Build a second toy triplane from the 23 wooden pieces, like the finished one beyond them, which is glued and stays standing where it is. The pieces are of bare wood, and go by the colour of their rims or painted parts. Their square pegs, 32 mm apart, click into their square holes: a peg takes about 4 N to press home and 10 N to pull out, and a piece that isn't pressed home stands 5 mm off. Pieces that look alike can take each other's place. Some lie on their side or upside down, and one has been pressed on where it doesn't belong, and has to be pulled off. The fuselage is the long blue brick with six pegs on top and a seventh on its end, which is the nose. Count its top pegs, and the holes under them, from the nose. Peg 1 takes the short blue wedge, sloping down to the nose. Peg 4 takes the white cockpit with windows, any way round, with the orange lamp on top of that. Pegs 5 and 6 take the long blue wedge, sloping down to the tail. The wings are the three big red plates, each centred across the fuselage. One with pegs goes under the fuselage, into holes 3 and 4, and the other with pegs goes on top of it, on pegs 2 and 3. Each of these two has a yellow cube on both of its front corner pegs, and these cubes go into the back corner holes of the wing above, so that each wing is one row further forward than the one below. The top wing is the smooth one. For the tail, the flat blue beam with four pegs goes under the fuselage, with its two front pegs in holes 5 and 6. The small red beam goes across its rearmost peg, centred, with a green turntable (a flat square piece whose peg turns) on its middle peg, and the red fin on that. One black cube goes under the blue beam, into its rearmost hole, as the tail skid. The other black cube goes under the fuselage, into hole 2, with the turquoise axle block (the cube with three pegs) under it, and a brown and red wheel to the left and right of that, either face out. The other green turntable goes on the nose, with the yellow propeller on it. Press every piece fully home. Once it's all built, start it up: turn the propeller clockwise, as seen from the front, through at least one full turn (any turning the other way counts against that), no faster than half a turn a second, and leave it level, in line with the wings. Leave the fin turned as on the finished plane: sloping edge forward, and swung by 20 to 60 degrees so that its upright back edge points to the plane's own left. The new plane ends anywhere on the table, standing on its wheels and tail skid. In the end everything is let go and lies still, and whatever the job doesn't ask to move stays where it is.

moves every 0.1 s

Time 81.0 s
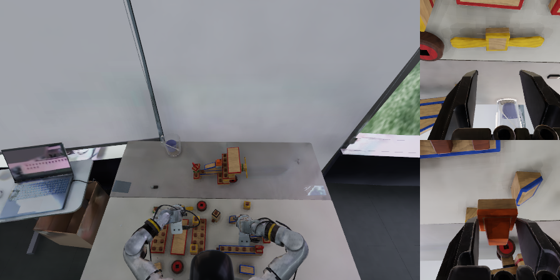C550 R533755346499586550400499500030e567694301 L460755358497586551400500495037e434705302

R454480469500461500490
R455486470501461500490
R457492470501461500490
R458494471502462500490
R458495470502462500490
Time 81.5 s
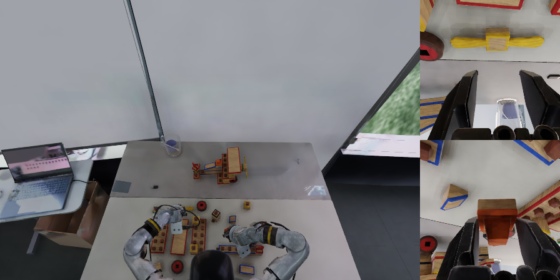C550 R517751332475587542413498451030e567690301 L460755358497586551400500495037e434705302

R459495470502462501490
R459495471502462501490
R460496471502463500490
R460496471502463500490
R461497471502463500490
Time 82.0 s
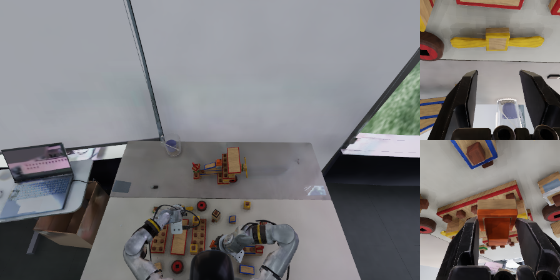C550 R499751316454587518458497409030e558690308 L460755358497586551400500495037e434705302

R462499471502464501490
R462501472502464501490
R462504473503464501490
R462507474503464501490
R474513484503476502490
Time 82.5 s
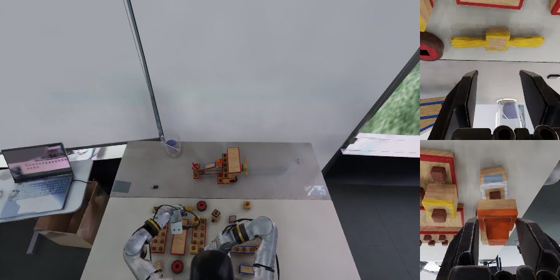C550 R485755301452587492509496400030e544692314 L460755358497586551400500495037e434705302

R485518495503487502490
R494513501502496501490
R497505502
R498498502
R498497501
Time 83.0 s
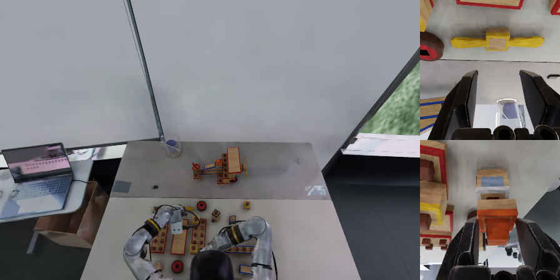C550 R482760300452587488520497402030e540696316 L460755358497586551400500495037e434705302

R498497501
R498497501
R498497501
R498498500
R498498500
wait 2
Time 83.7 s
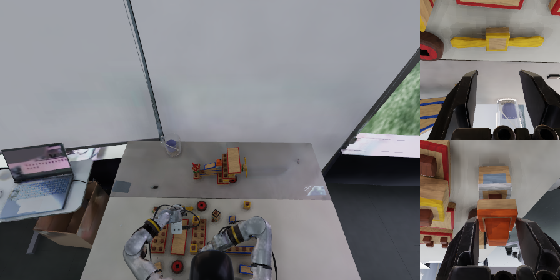C550 R481759300452587489520498402030e539696316 L460755358497586551400500495037e434705302

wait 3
R501501500
R501502500500501501490
hold
hold
R501502500
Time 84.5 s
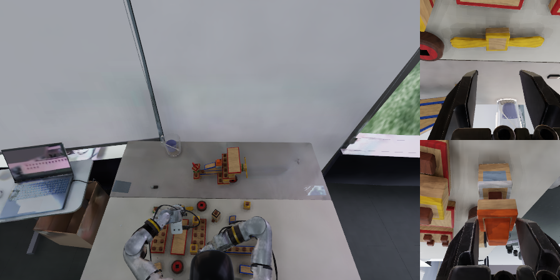C550 R481759300450586489519498402030e540696316 L460755358497586551400500495037e434705302

R501503500
R501504500
R501504501
R501503500
hold
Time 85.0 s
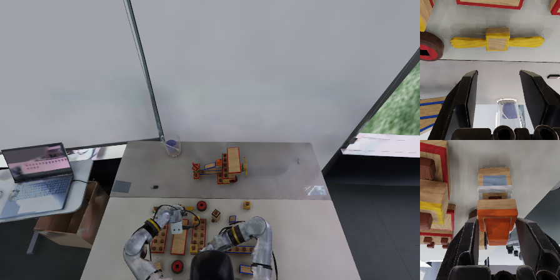C550 R481760300450586489519498402030e540697316 L460755358497586551400500495037e434705302

hold
R501501500499500499490
hold
hold
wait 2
R502504499
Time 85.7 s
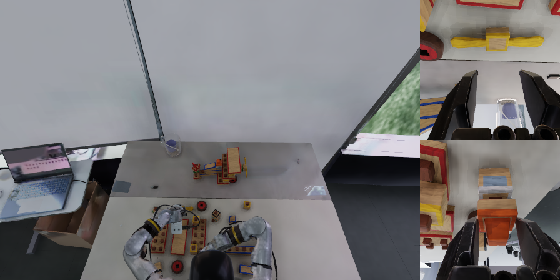C550 R482760300451586488519498402030e540697316 L460755358497586551400500495037e434705302

R504508499500500498490
R504510499
R504509499500500498490
R504508499
R504506499
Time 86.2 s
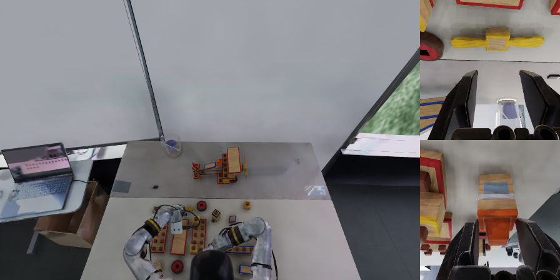C550 R482762300452587488519497402030e540698316 L460755358497586551400500495037e434705302

R503505499
R503505499
R503505499
R500500500500500500490
R496496501501500502490
R497496501
R497497501
R497497501
R497497502
R497497501
R497497501
R498498501
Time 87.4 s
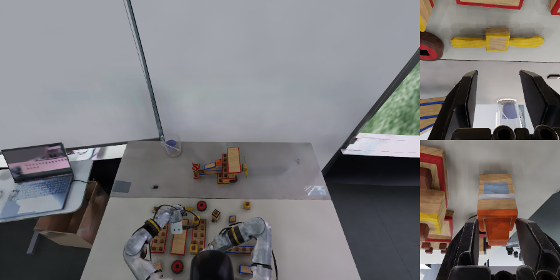C550 R482762300451586489519498402030e540698316 L460755358497586551400500495037e434705302

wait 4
R500501500
R501503499
R501503499500500500515
R501503499500500500515
R501503499499500499513
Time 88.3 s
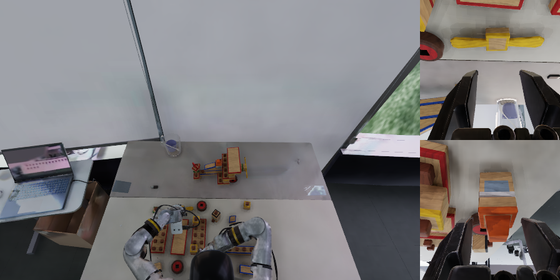C550 R481762300450586490519499402043e540698316 L460755358497586551400500495037e434705302

R502503498
R502503498
R502503498
R502502498
R506487499 L500521503499500499513
R510472500 L500542506499500499513
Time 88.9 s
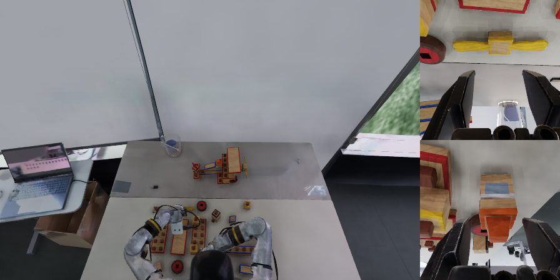C550 R482762301451586490518499402044e540698316 L461756358498586551400501495042e434706302

R518464509500509500500 L497535506500499500507
R523466516499517501500 L494515505
R531479526498527500500 L496502503
R534491530498531500500 L498501501
R537498532499533500500
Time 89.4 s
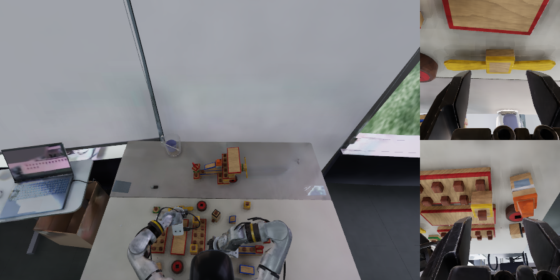C550 R495749313450586508484500401044e555688309 L460765359498586550400501494049e436710303

R539501534499535500500
R538501534499535500500
R539501536499536500500
R539501537499536500500
R539500537499536501500
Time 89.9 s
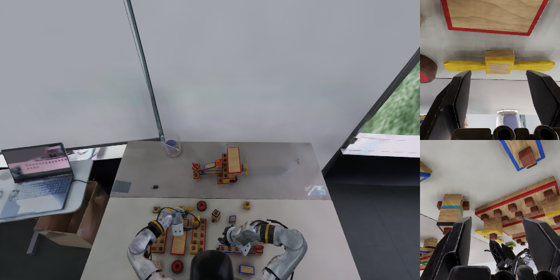C550 R511750329461586532436500423044e565689302 L460765359498586550400501495049e436710303

R540501537499536501500
R541501538499536501500
R541502538499537501500
R541502538500537501500
R542504538500537501500
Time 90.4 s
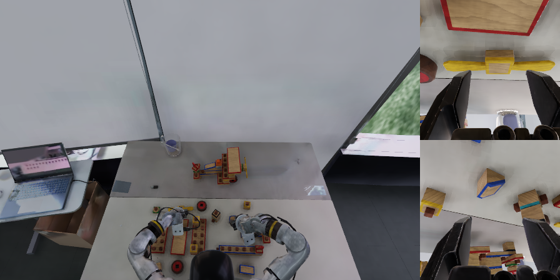C550 R528751346483587547406500467044e566690301 L460765359498586550400501495049e436710303

R542505538500537500500
R543505539500538500500
R544505539501538501500
R530502526501526501500
R517498514502514501500
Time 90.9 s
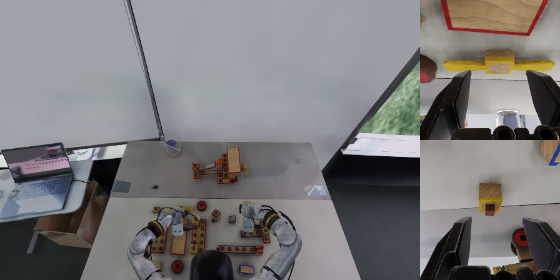C550 R542754361506587549401500512044e563693306 L460765359498586550400501495049e436710303

R505496504501505501500
R501497502
R502498502
R501497502
R500498501
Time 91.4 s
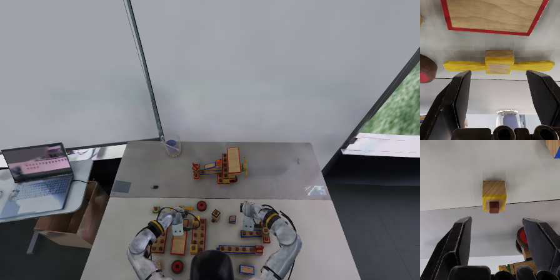C550 R543754361507587549401500515044e563693306 L460765359498586550400501495049e436710303

R500498501
R500498501
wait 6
L500505502
L500509505
L499511506
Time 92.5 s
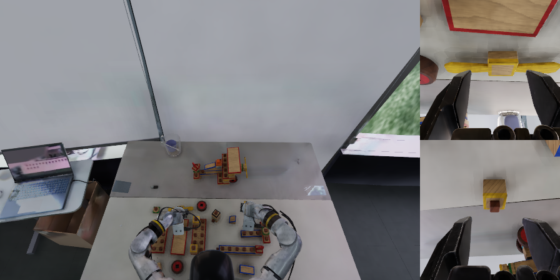C550 R543753361508587550401500516044e563693306 L461767360499586551400501495049e437711304

L497510505
L496509504
L497507503500500500500
L498508503
L498508503
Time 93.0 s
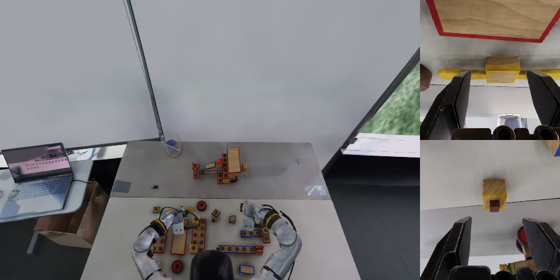C550 R543753361507587550401500516044e563693306 L460770362499586551400502495049e439713305

L498507502
L497504501
L498502499
L499502499499500501460
L499501499499500501460
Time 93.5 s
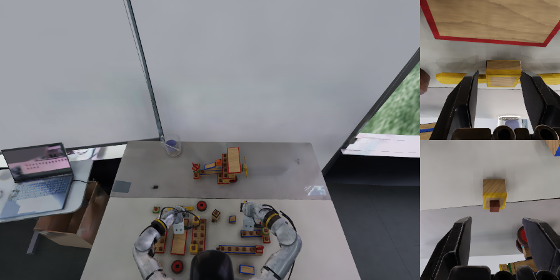C550 R543753361507587550401500516044e563693306 L460771363499586551400502495033e439713305

L498501499499500501465
L499501499500501500470
L499501499500501500470
L499501499500500501470
hold
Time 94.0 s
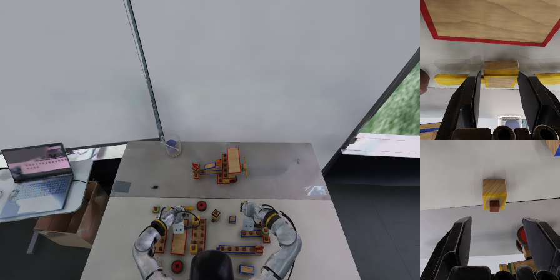C550 R543753361507587550401500516044e563693306 L460771363499586551400501495031e439713305

hold
hold
hold
L490487500
L481474500500502500490
L463466500500504499490
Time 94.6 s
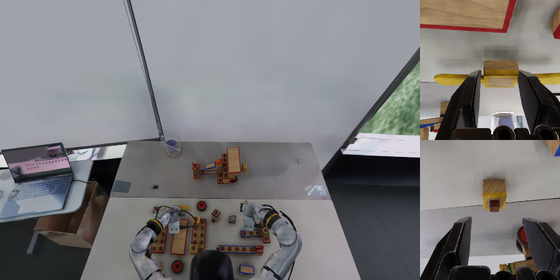C550 R543753361507587550401500516044e563693306 L454766362497586551400499495031e437710303

L454466501500506498490
L440478500500507499490
L434489501500507500490
L450506501500505501490
L469516502
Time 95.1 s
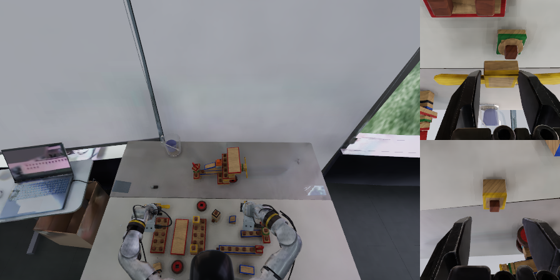C550 R543753361507587550401500516044e563693306 L432760361503587550400501503031e431703299

L486512503
L492504503
L496498502
L498498502
L498499502
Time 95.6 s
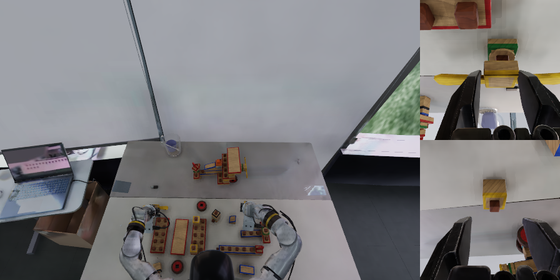C550 R543753361507587550401500516044e563693306 L429764361503586550400501504031e431705299

L498499502
L499499501
hold
hold
hold
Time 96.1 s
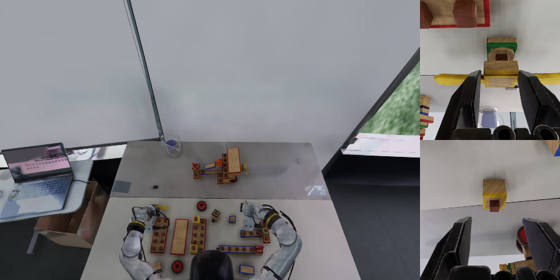C550 R543753361507587550401500516044e563693306 L429764362503586551400501504031e431705299

hold
L499500500501501499490
L498501501
hold
L498501500
L499502499
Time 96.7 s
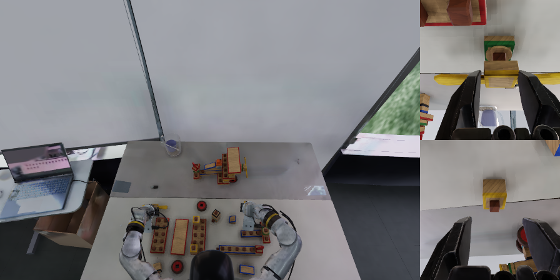C550 R543753361507587550401500516045e563693306 L428764362504585552400501505031e431705299

L500503499
L500503500
L500503500
L500503500
L499503499
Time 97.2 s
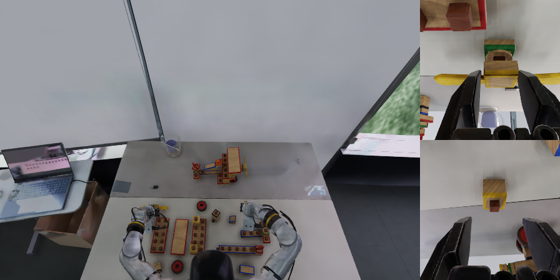C550 R543753361507587550401499516045e563693306 L428765362504585552400501505031e431706299

L500503498
L499503498499501501490
L500502498
hold
hold
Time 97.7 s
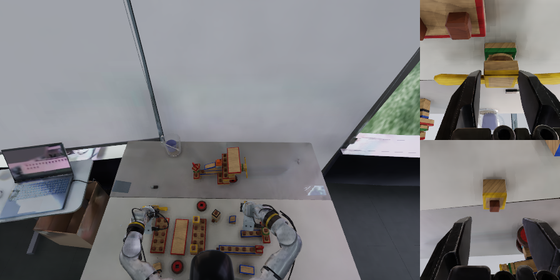C550 R543753361507587550401499516045e563693306 L428766361504586551400501506031e431706299

hold
L500504498
L500509496499500500490
L500512494
L501514492497500500490
L501513492497499501490
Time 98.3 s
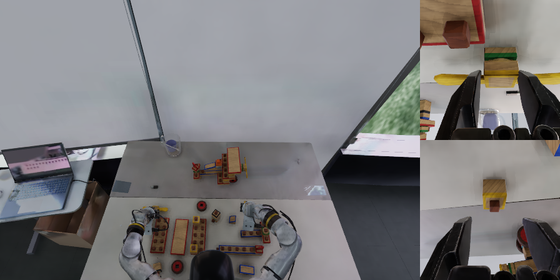C550 R543753361507587550401499516045e563693306 L428767361504585552400501507031e431707298

L500510492496499501490
L501511492496499500490
L501511492496500500490
L500510492496500500490
L501504497498500499490
L501497501501499499490
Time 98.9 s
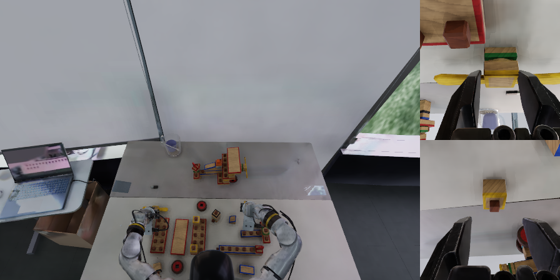C550 R543753361507587550401499516045e563693306 L428767361504585552400500506031e431707298

L500498501
hold
L501499501
L502499501
L502499501
L501499501
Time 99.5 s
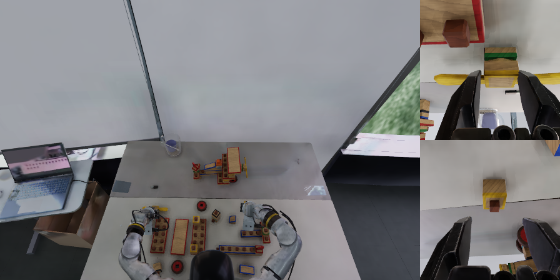C550 R543753361507587550401499516045e563693306 L428767361503585553400500506031e431707298

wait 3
L500501500
L500503500
L500502500500500500515
L500501500500500500515
L500501499500500501513
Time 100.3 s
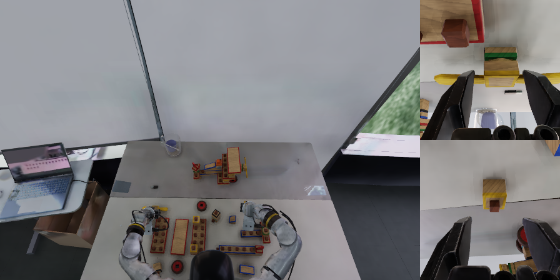C550 R543753361507587550401499516045e563693306 L428767361503585553400500505044e431707298

hold
hold
hold
hold
R501514508500499500505 L502491494499501500500
R503528516500499499505 L505481488
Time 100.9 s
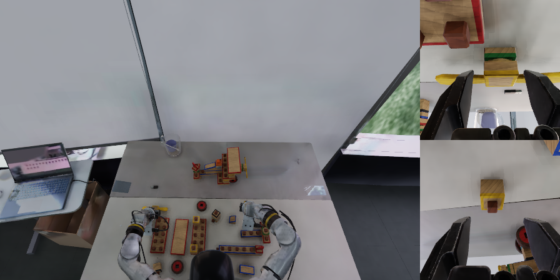C550 R542756363506587549401498515048e562694306 L427766360502585553400500505045e430706297

R506524514 L525481476497502500500
R510511507 L547485470495504499500
R507502501 L559488465493506499500
R504503499 L560488465493506499500
R504503499 L558487464494506499500
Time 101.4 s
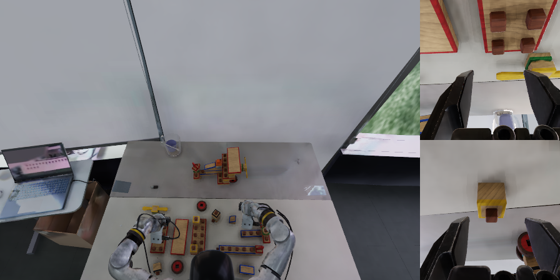C550 R543760365507586550401499515049e559697309 L445760347503589546400499509045e426701291

R504503499 L557487464494505499500
R503503499 L556487464494504499500
R502502499 L555487464494504500500
L538492475496503499500
L519495488
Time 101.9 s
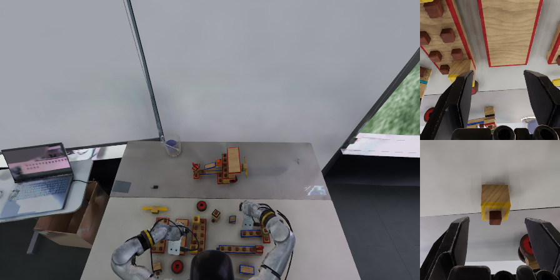C550 R544760365508587550401500515049e559697309 L465755335506592539401500514045e427700294

L504498498
L503498499
L503498500
L503499500
L502499500
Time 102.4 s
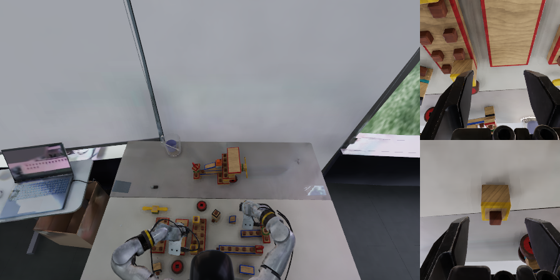C550 R544760365508587550401500515049e559697309 L466755334506592539401500514045e427700294

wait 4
R500507504
R501512508500501501500
R503513510
R503510509
R504508507
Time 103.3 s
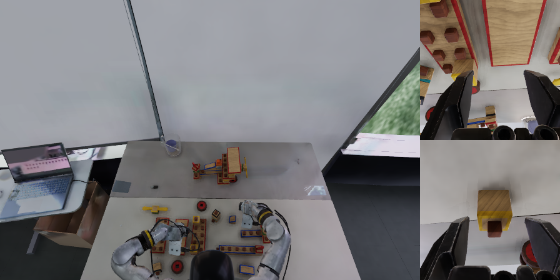C550 R544765368507587549401499516049e556701311 L466755334506592539401501514045e427700294

R502507505
R503506505
R502506504
R502506504
R502506503
